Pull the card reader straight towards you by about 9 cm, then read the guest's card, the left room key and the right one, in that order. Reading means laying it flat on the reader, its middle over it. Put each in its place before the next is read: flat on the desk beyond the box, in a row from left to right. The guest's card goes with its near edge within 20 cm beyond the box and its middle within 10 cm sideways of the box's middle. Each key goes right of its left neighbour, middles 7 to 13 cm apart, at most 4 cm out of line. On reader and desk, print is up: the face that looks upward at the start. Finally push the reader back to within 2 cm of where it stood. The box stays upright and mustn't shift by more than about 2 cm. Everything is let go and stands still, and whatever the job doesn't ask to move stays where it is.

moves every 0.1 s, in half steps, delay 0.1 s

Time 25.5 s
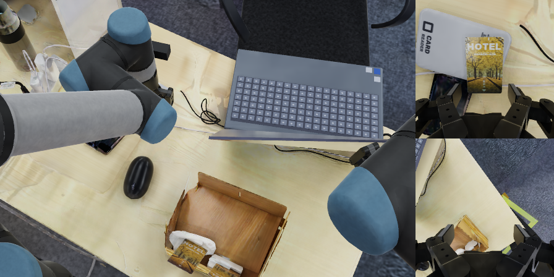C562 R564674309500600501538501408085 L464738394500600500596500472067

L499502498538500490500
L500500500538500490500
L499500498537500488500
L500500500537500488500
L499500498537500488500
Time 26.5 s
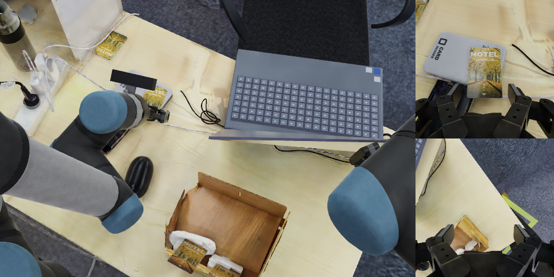C562 R564674309500600501538501408085 L464739394516583554596500472067

L499504498522500495500
L499504498508500498500
L499500498500500500475
L499500498500500500475
L499500498500500500476
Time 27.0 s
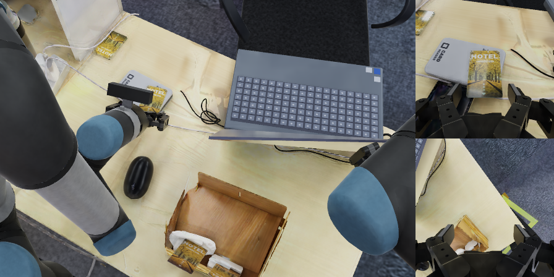C562 R564674309500600501538501408085 L464739394518575564596500472059

L500500500500500500491
L500500500500500500493
L500500500500500500493
L499500498500500500493
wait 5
L500500500
hold
hold
L506478490500504500490
L512458480500510500490
L526446462500518500490
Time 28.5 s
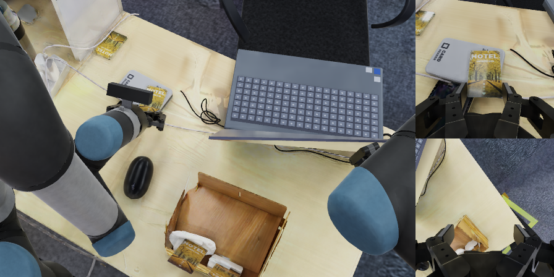C562 R564674309500600501538501408085 L465738393519575564596500471049

L532452453500524500490
L525472465500516500490
L511486486500508500490
hold
hold
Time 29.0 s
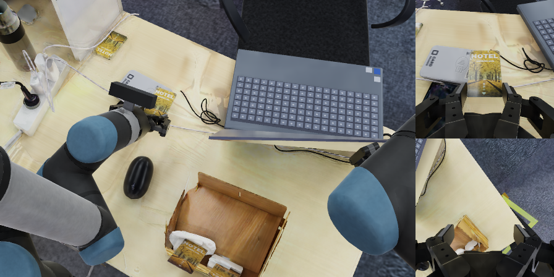C562 R564674309500600501538501408085 L469730386526575561592500461049

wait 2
L504502498498502501490
L512508492497512504490
L521514483494524505490
L531520473493536508490
L538524465489546510490
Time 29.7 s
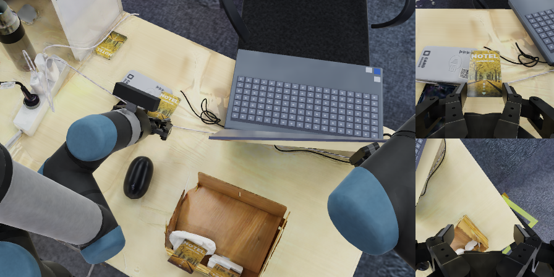C562 R564674309500600501538501408085 L471732384530577557588501452049

L546528457491556509490
L547526452490562507490
L549522446493566504490
L548514444496566502490
L546510445499566498490
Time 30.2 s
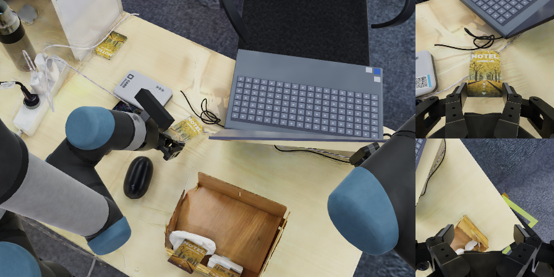C562 R564674309500600501538501408085 L482737374546582534558501418049

L541504448500562496490
L535500453501554493490
L527498460502546490490
L521498470503534492490
L513498482502522495490
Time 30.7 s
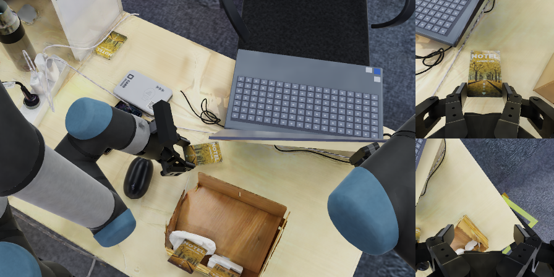C562 R564674309500600501538501408085 L490737363560579511517500402049

L505500493501508497490
hold
hold
hold
hold
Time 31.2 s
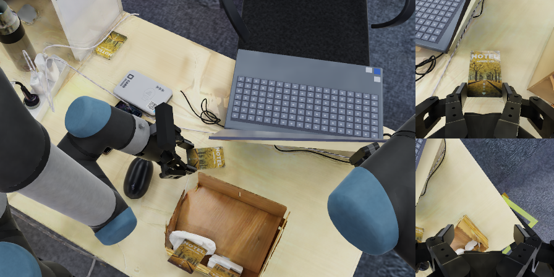C562 R564674309500600501538501408085 L491737361562578507511501401049

L526508503499514503490
L570516505499536503490
L589518507499546503490
L558512504498530501490
L519504502498510501490
hold
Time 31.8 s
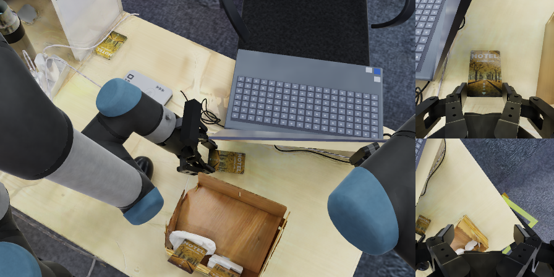C562 R564674309500600501538501408085 L503740362561579493490500401049

hold
hold
L504510500500498500490
L509520500
L509520500
L506514499
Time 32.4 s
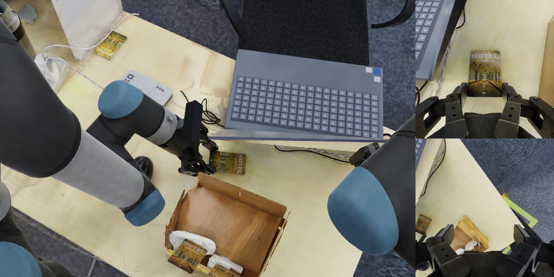C562 R564674309500600501538501408085 L504742362561579494490499400049

L504504498
L504502498
L502500499502500499517
L503498501502500499517
L500500500502500499517
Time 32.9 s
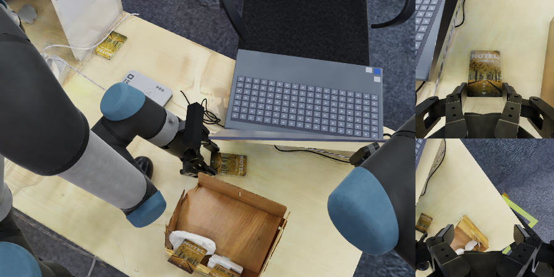C562 R564674309500600501538501408085 L504743362561579494491500400054

L500500500500500500508
L486482498500498500500
L472466498499496503500
L441440480496486509500
L422430465492478515500
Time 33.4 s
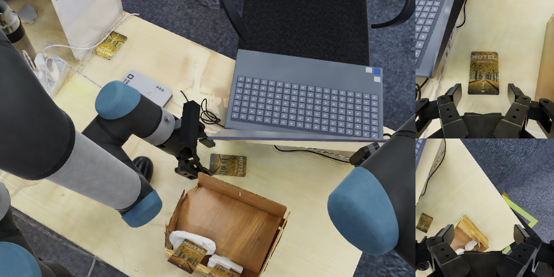C562 R564674309500600501538501408085 L501739361560580495492499400066

L407422448490470521500
L408424446488466521500
L408426441488464524500
L408426441487464522500
L424440451489472519500
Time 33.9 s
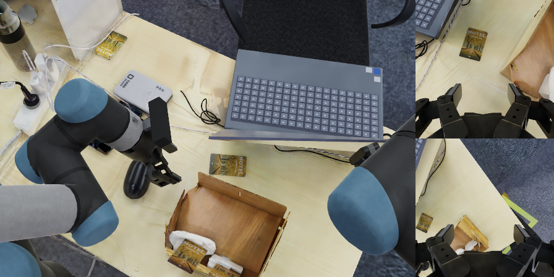C562 R564674309500600501538501408085 L481723350546589500517491402066

L440454461492478515500
L470478479497488508500
L489490492
hold
hold
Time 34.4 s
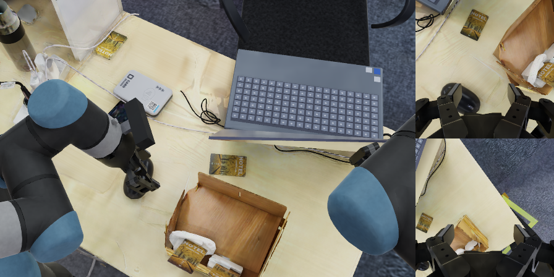C562 R564674309500600501538501408085 L471716343539592502531489405066

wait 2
L501500497498500501500
L505500493495498503500
L514502484491492504500
L522502473487488506500
L527504464485484510500
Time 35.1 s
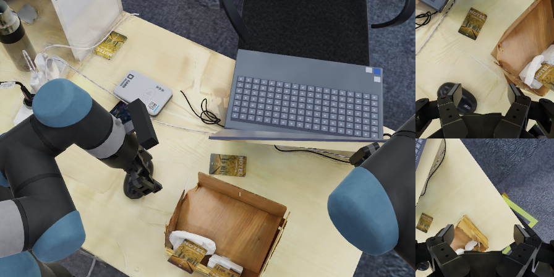C562 R564674309500600501538501408085 L473716342537593499533486407066

L530504458482482513500
L534504452479478517500
L537504445480474519500
L535502440481472521500
L532502435483472524500
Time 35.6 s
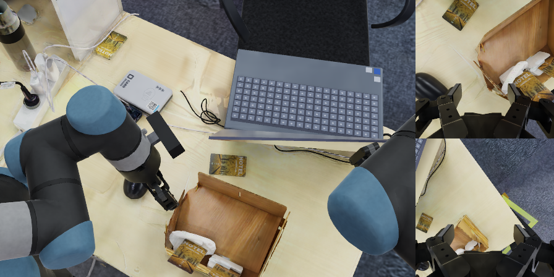C562 R564674309500600501538501408085 L480717331527596491550478416066

L529502432484472526500
L528502430487470527500
L524500432490470525500
L518498433495470525500
L515498436497472526500
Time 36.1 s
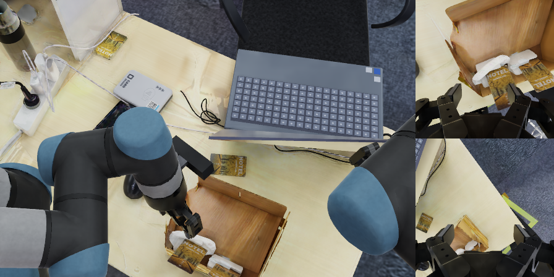C562 R564674309500600501538501408085 L486717316511598485572482433066

L511498441499474525500
L509496446502476521500
L504496453502480517500
L504496462503484514500
L502498472503488510500
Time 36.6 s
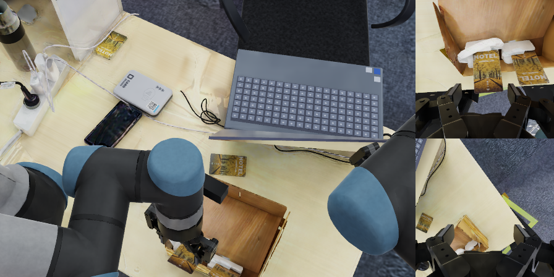C562 R564674309500600501538501408085 L487717304497599486585496448066

L503498483503492505500
L501498493
hold
hold
hold
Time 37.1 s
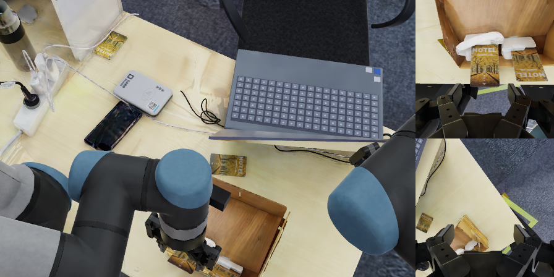C562 R564674309500600501538501408085 L488717301494599487588499452066

hold
L501512497
L498524496
L497534495
L496534496
L496534496
L495528498
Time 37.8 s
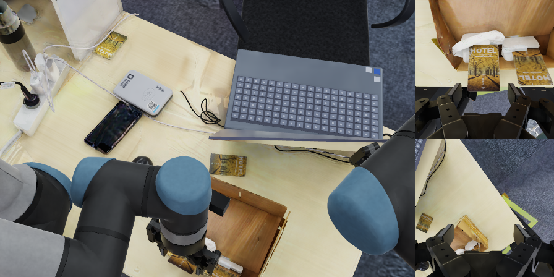C562 R564674309500600501538501408085 L487722300494599487588499452066

L496520497
L497514499
L497508499
L496506502
L497502499501500502476
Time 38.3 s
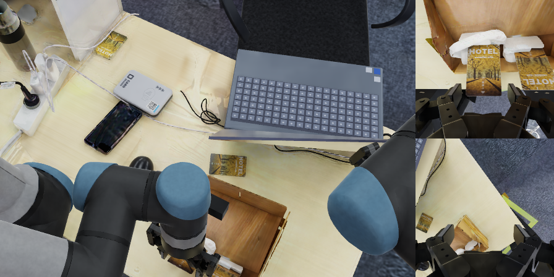C562 R564674309500600501538501408085 L487725299494599487588499452066

L498502501501500502476
L498502501500500500477
L498504501500500500491
L498502501500500500493
L498500501500500500493
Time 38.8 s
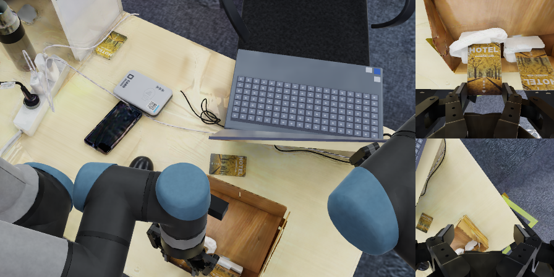C562 R564674309500600501538501408085 L487725299494599487587499452049

L493488490500500500493
L487476478
L475454481
L467440492502498499490
L462432530504496498490
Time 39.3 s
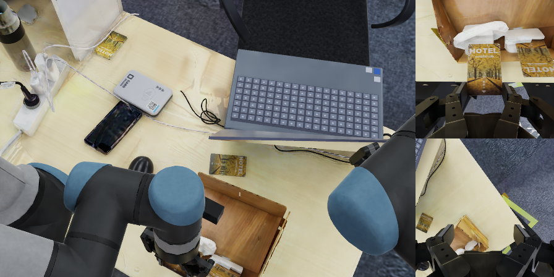C562 R564674309500600501538501408085 L484720297494599487588500452049

L462434557507494496490
L462434584508494498490
L462434584510496497490
L460436585508496498490
L462438584507496496490
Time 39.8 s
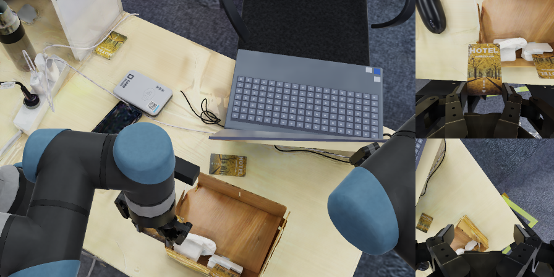C562 R564674309500600501538501408085 L475706311495600493589501455049

L469450567505496497490
L477460552505498497490
L488480524
L495488512
L500498500
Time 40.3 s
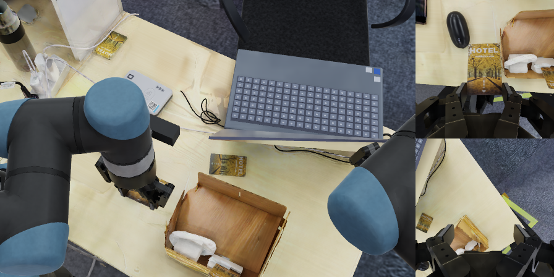C562 R564674309500600501538501408085 L469697323497600496590501457049

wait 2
L504500504
L512506514503498496490
L525516528506496495490
L536528545510494493490
L541540560512492492490
L545548576513492491490
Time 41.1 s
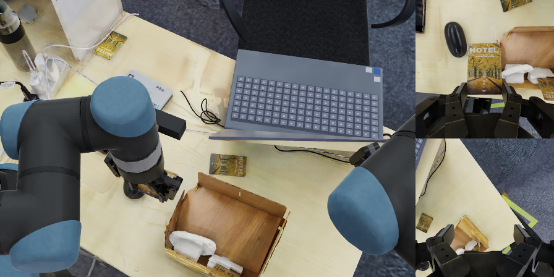C562 R564674309500600501538501408085 L474700328501600500591500459049

L542556588515490490490
L537562600520490490490
L525566608522488491490
L515568615523486493490
L502568620523484493490
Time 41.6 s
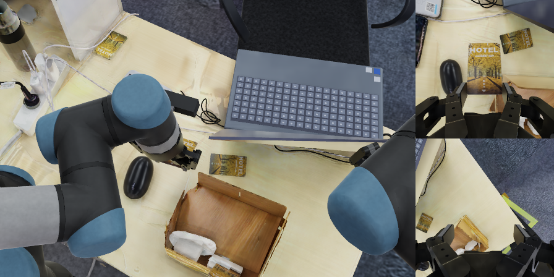C562 R564674309500600501538501408085 L483712349509598515594497466049

L488568618523484493490
L472564615524484495490
L460562607523484497490
L450556601523484497490
L444550589521486498490
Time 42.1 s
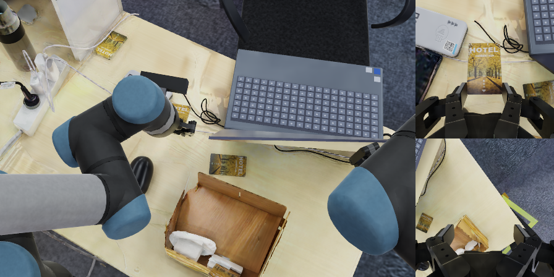C562 R564674309500600501538501408085 L479726375510593535597497478049

L442542576518486500490
L444536562516488501490
L450528547513490503490
L458522532510492502490
L471514519505494502490
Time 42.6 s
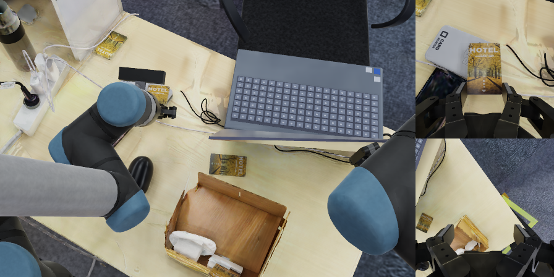C562 R564674309500600501538501408085 L468733391507588548599499487049

L486510507
L495504503
L496504500
L497504499
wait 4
L499508503
L498516505
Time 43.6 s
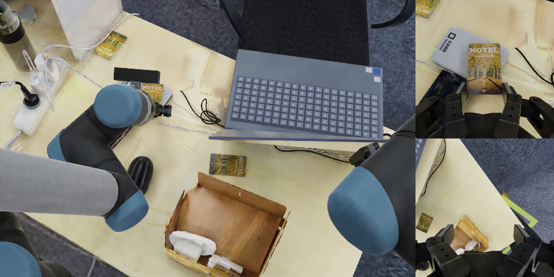C562 R564674309500600501538501408085 L465735392506587549599500489049

L498522505
L500516504
L499512503
L501504502
L500502500
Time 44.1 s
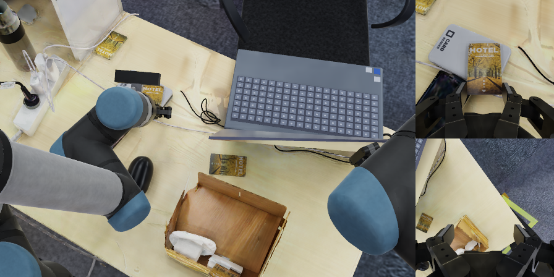C562 R564674309500600501538501408085 L465738393506587550599500489049

L500500500500500500518
L500498500500500500518
L503498501500500500518
L502500499500500500509
L502504504
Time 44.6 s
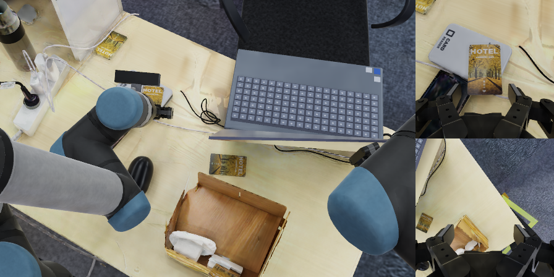C562 R564674309500600501538501408085 L465739393505587549599500489067

L501510506500498500500
L501510506
L501504502
hold
hold
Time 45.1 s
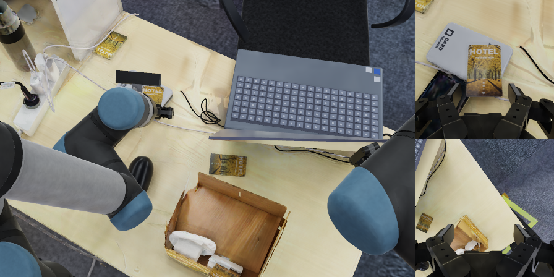C562 R564674309500600501538501408085 L465740394505587549599500490067

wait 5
L500500500500500500475
L500500500500500500475
L500500500500500500476
L500500500500500500491
L500500500500500500493
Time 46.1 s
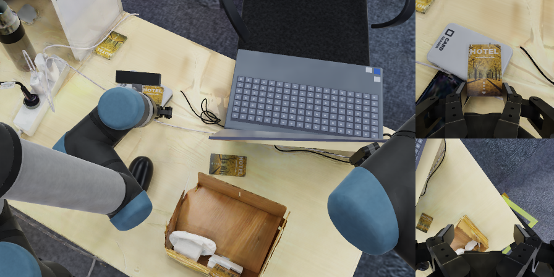C562 R564674309500600501538501408085 L465740394505587549599500490049

L500500500500500500493
L497482495500502500493
L494462487500506500490
L496466488
L499486494
hold
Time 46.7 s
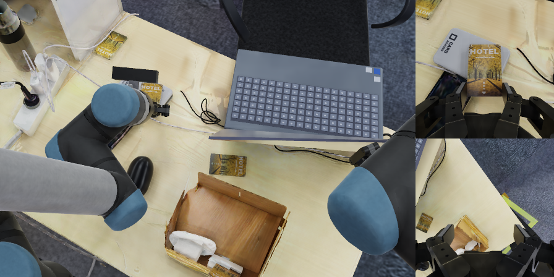C562 R564674309500600501538501408085 L464735393506587549599500487049

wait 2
L498500496
L500498491498508501490
L500492482495516503490
L503488474494524505490
L500482464492530506490
L498480456490538507490
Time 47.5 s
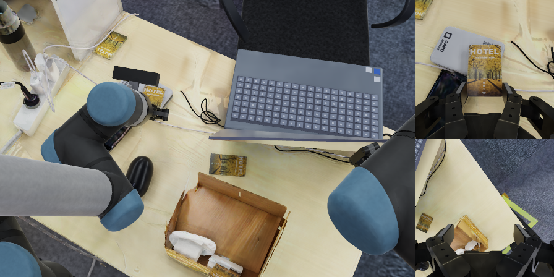C562 R564674309500600501538501408085 L465733389509588546597502477049

L498476447488544508490
L497474441488550508490
L496472435489554505490
L493472428488560504490
L492470421490562503490
